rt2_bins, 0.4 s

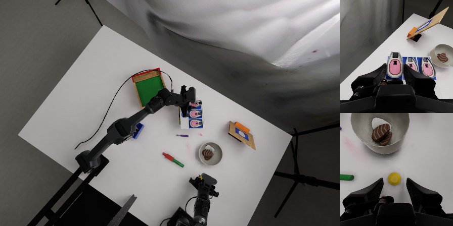R 248 -279 46, 42 3 -91, 8 -100 0, 59. L 557 -2 163, 39 -56 -73, -82 -57 0, 42. Camera 276 -30 1187, 16 10 -98, 54 -84 0

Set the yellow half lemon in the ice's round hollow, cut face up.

0 128 128 128 128 128 128 103 128 128 128 128 128 128 255
